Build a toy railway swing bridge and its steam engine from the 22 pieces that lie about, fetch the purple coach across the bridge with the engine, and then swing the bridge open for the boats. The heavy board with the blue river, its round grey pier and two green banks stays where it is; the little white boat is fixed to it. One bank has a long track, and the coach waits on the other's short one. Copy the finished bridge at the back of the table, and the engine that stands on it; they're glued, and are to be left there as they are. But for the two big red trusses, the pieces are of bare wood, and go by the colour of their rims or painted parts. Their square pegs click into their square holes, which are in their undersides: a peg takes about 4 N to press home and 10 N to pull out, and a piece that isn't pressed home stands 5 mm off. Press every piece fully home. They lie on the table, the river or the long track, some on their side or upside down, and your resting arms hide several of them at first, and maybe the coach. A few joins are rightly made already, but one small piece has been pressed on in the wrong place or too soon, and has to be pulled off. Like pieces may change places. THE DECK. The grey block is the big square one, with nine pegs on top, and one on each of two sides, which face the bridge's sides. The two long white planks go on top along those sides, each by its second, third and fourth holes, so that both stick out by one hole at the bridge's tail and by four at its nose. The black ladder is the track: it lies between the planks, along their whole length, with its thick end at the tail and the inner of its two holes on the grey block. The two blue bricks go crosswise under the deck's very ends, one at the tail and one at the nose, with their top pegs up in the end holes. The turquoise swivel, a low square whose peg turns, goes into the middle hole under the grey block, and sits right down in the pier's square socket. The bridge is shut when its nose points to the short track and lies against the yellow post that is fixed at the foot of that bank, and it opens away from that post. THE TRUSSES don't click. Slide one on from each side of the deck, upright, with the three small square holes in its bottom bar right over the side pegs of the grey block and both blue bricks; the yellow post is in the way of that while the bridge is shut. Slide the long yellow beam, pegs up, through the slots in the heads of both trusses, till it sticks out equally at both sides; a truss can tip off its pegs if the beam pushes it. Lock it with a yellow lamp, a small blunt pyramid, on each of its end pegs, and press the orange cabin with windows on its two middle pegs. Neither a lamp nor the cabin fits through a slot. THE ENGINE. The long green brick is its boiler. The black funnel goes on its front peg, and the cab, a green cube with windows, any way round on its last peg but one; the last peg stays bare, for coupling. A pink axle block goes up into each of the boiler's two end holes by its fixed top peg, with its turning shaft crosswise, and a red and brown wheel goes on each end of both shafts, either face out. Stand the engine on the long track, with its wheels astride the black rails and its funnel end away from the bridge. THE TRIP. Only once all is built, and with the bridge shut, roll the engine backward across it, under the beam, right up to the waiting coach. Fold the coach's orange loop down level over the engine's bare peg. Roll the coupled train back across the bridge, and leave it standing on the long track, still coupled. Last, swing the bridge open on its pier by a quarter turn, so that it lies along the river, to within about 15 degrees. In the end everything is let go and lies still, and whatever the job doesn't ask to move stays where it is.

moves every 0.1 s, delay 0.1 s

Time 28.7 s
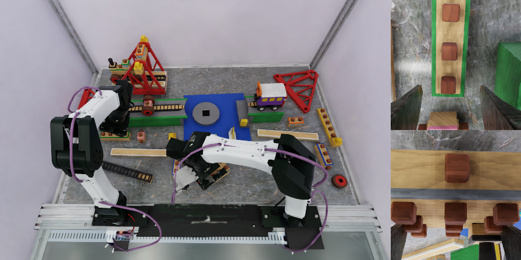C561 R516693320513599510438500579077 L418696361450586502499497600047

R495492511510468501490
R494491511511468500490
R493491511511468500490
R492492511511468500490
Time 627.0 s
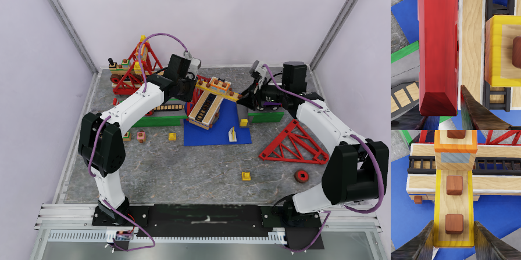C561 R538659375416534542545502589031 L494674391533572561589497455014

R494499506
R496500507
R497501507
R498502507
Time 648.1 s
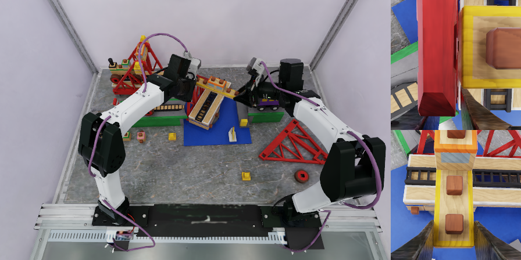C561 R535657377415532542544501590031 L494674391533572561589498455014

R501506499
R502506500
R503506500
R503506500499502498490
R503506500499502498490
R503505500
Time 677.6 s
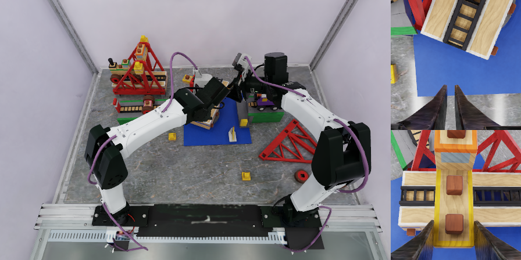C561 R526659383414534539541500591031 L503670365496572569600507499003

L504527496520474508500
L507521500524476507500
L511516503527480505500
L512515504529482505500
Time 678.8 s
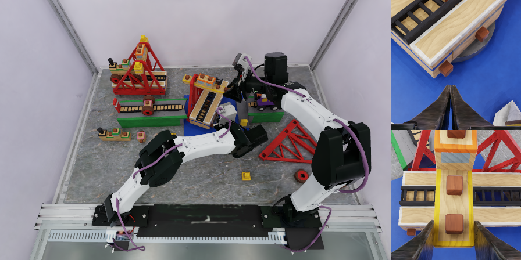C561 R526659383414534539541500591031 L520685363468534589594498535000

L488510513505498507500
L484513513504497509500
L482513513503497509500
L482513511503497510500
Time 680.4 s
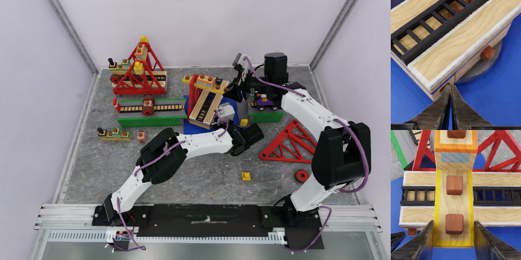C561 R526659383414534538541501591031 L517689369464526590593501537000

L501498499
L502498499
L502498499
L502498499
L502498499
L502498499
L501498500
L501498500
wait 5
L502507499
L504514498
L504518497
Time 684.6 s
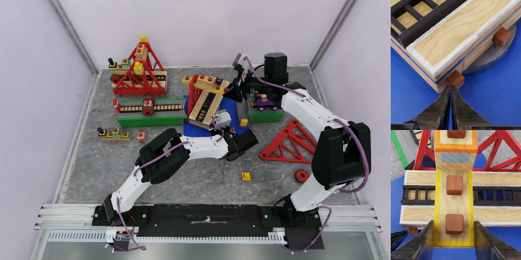C561 R526659382414534538541501591031 L515698368466525591594501535000

R497500498500503500490 L499495503500504499500
R497500499500503500490 L502492503501504498500
R497500500501504500490 L501492503501503498500
R496500500500504500490 L500492503501503498500
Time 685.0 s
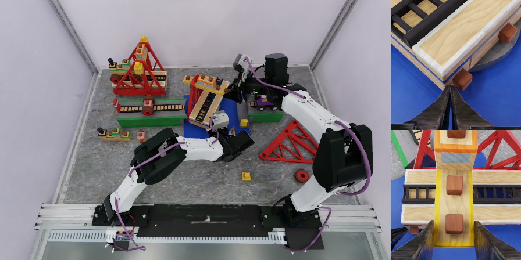C561 R526659382415535540543501590031 L513698367469526592595503531000

R497501500500503500490 L499492504501503498500
R497500500500503500490 L498492504501503498500
R497501500500503500490 L498492504
R496501499500504500490 L498492504
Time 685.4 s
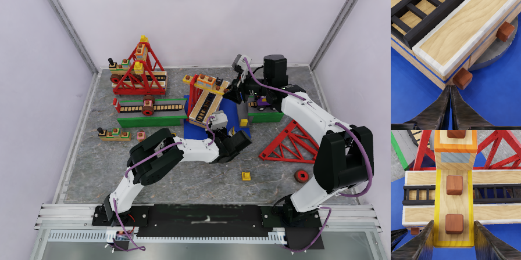C561 R526659381416535542545501589031 L513698367473527593596501527000

R497501500500503500490 L498492504
R498501501 L498492504
R498501501 L498492504
R498501501 L498492504
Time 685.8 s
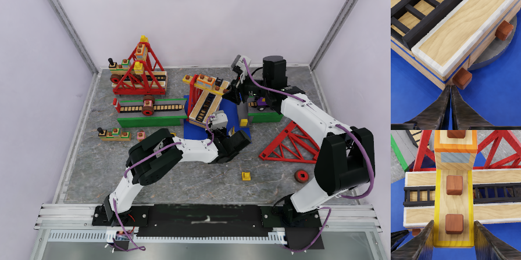C561 R525659381417535543547501588031 L513698368474527593596502526000

R498501501 L498494503
R499501501 L498495503
L498497502
L498498502
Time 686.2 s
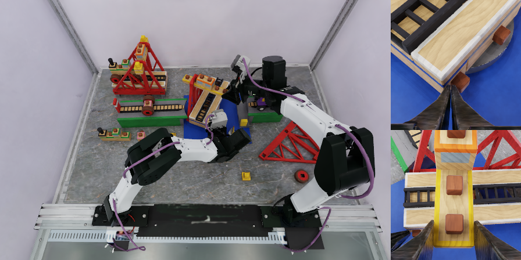C561 R525659381417535544547502588031 L514697368475527593597501526000

L498498501
L498498501
L498498501
L498498501
L498498501
L498498501
L498498501
L498498501
L498498501
L498498501
L498498501
L498498501
L499498501
L499498501
L500499497
L501500492500500500500
L497501489500502500500
L493503486500504500500
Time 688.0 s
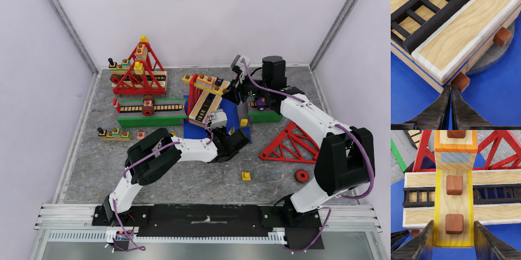C561 R525659381417535544548501588031 L513697368474526593596500527000

L484507489500506501500
L480510493499509502500
R498500498 L484514500498510500500
R498500498 L492516504498511498500
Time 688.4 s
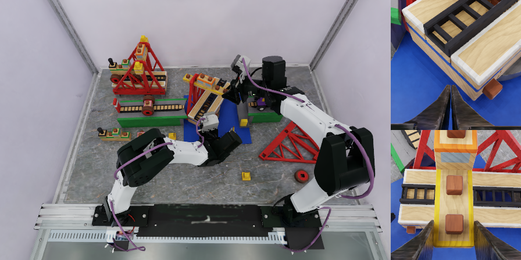C561 R525659381418535545549501587031 L502696367471523593596503529000

R498500498 L502516506497512496500
R498500499 L508517505496513495500
L514516503495514495500
R498500499 L517515502495514494500
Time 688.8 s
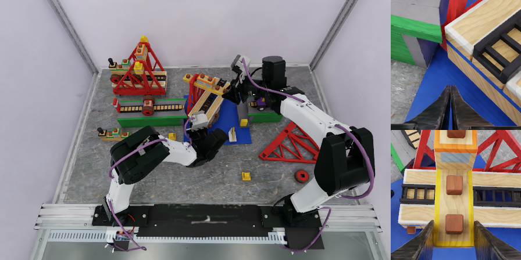C561 R525659381418535545549501587031 L493698370469520593595504531000

R498500499 L519514500495514495500
L519515499495514495500
L518515499495514496500
L519516498495514496500
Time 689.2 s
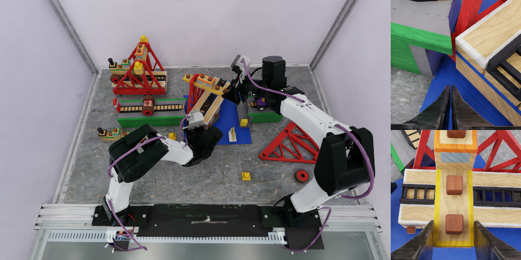C561 R525659381418535545549501587031 L490699372469520593595503531000

L521515499495514496500
L523515501495515496500
L524515500494515496500
L524516498494514497500
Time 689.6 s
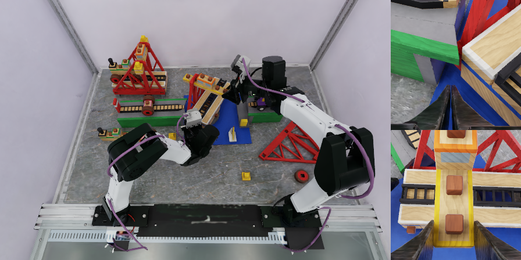C561 R525659381418535545549501587031 L489699374469520593595502531000

L525517495494514497500
L526517494494514497500
L527517493494514497500
L527517493494514497500
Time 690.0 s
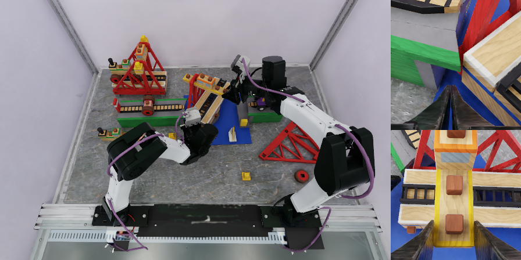C561 R525659381418535545549501587031 L488699375469520593595501531000

L525516493495514498500
L521515494495512498500
L517514495495510499500
L512512497496507500500
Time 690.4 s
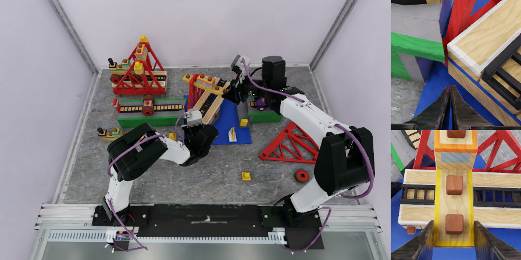C561 R525659381418535545548501588031 L492700374476523594597500524000

L506510499497504500500
L503506499
L501502500
hold
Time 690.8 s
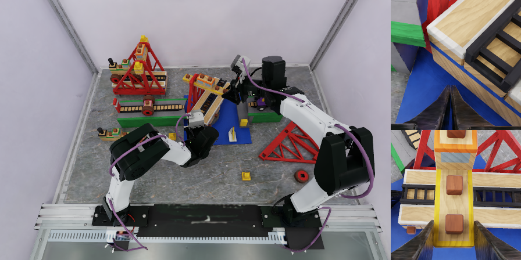C561 R525659381418535545548501588031 L494703374481526595598500519000

hold
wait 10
L501494493
L504488485
L497476474497504501500
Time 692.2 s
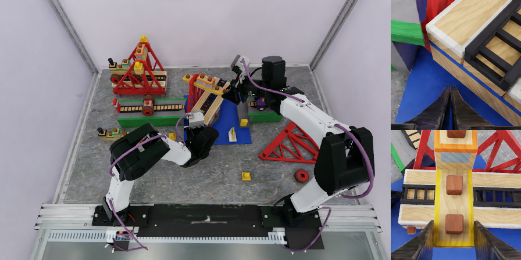C561 R525659381418535545548501588031 L495704373481527595598501519000

L488462467494507501500
L478446469491511501514
L478441473487514501514
L483446480484519504540
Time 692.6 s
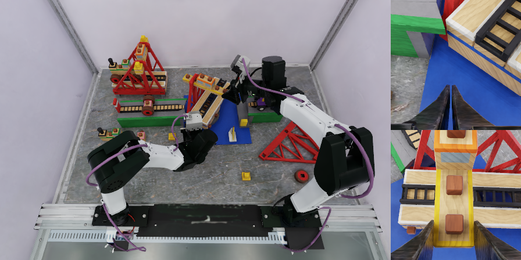C561 R525659381418535545548501588031 L492691364488530595599502513006

L484456484480521509529
L493458494479524511540
L504452502479526510529
L514446512481527507533
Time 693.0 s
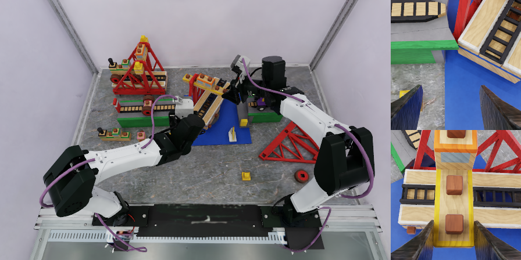C561 R525659381418535545548501588031 L489673362501542591600504497054

L518445516483527506517
L523450521484526505509
L528461524485525506500
L531473527485524506500
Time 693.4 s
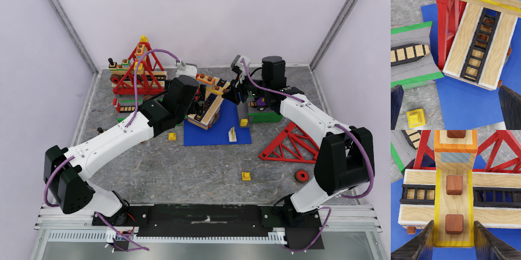C561 R525659381418535545548501588031 L494650372518551584597503478079

L531477529486523505500
L525486522488520504500
L518493515491516503500
L511502505493512502500
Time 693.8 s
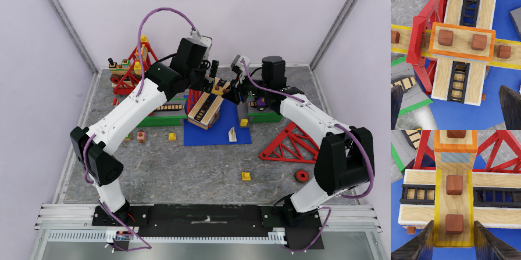C561 R525659381418535545548501588031 L504641383529559575593503462079

L509502503495510501500
L508499505497508500500
L507496508498507499500
L507494510499506498500
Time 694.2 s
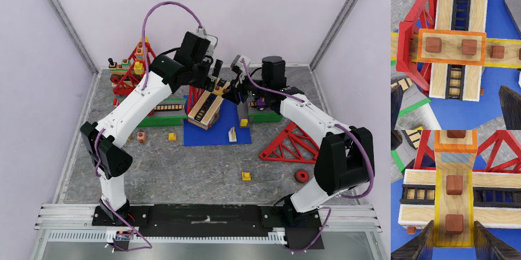C561 R525659381418535545548501588031 L507643384532564570590503456079

L506494510499505498500
L506495510499505498500
L505495507499505498500
L503496504500505498500
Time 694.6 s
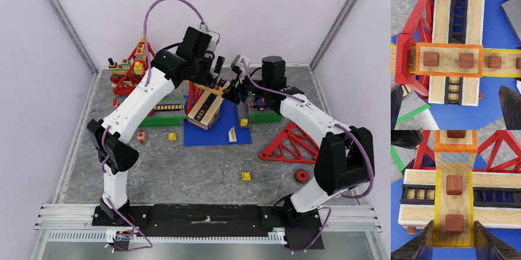C561 R525659381418535545548501588031 L508642387533565568589502454079

L502496502500504498500
L501495502501503498500
L501495502501503498500
L501495502501503498500
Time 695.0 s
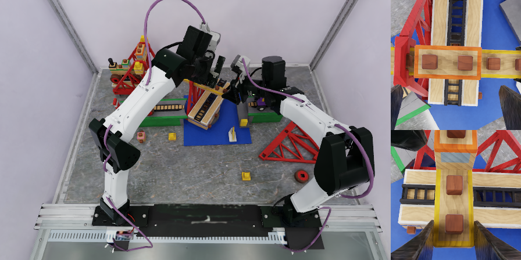C561 R525659381418535545548501588031 L509643387534565568588502453079

L501495502501503498500
L501495502
L502495502
L502495501
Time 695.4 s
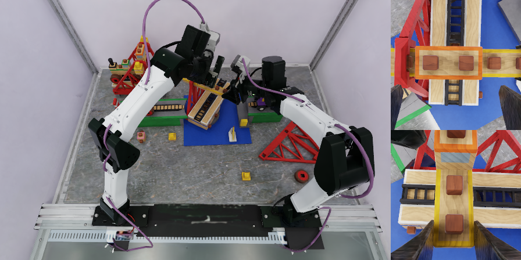C561 R525659381418535545548501588031 L508643388536566566587502451079

L502495501
L502495502
L501495502
L501496501
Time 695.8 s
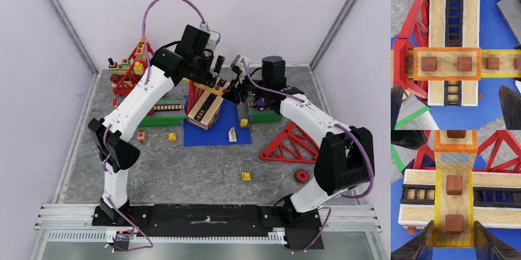C561 R525659381418535545548501588031 L509643388537565566587501451079

L500496501
L500497500
L500497500
L500498500
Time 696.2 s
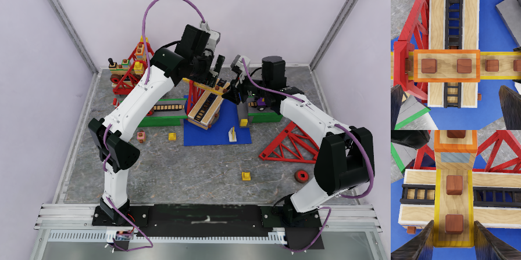C561 R525659381418535545548501588031 L509642388537565567587501451079

L500498500
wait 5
L500509503
L501515506498499500500
L502521509
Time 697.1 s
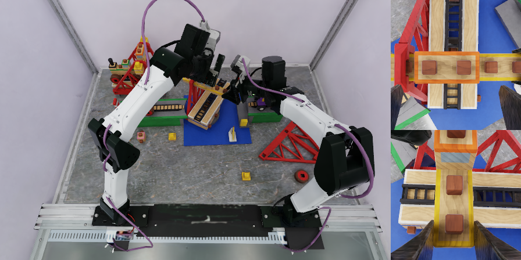C561 R525659381418535545548501588031 L509641388538564567587501451079

L501522508
L501527508497499501500
L501528508497499501500
L502529507496500502500
